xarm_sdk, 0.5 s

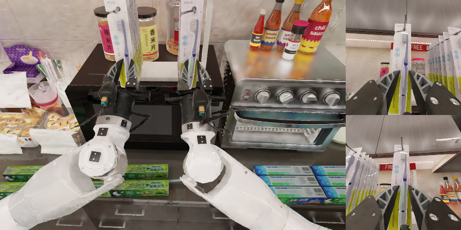R 576 -62 426, 84 10 54, 12 -99 -2, 20. L 572 111 425, 91 -2 42, -3 -100 2, 20. Camera 82 -42 696, 74 5 -68, 6 -100 0
right.set_servo_cartesian([576.5, -61.9, 426.1, -1.6, -57.3, -171.6])
right.set_gripper_position(228)
left.set_servo_cartesian([571.7, 110.9, 425.5, 2.4, -65.4, 176.0])
left.set_gripper_position(228)

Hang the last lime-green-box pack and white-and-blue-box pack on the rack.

right.set_servo_cartesian([577.9, -60.7, 424.7, -1.5, -57.4, -172.0])
right.set_gripper_position(386)
left.set_servo_cartesian([573.3, 111.6, 425.7, 2.0, -65.4, 176.6])
left.set_gripper_position(384)
